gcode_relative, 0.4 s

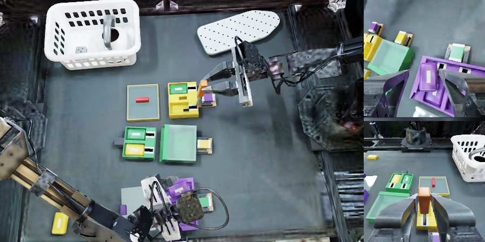R 57 -87 170, -1 94 -34, 100 1 -1, 16. L -186 -7 75, 48 -48 -73, -87 -32 -36, 46. Camera -279 -7 831, 34 -2 -94, -6 -100 0

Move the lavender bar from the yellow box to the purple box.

T1 G91 G1 X0.0 Y0.0 Z0.0 A0.0 B0.0 C0.0 S0.2
T2 G91 G1 X0.5 Y0.5 Z-0.9 A0.0 B0.0 C0.0 S47.1
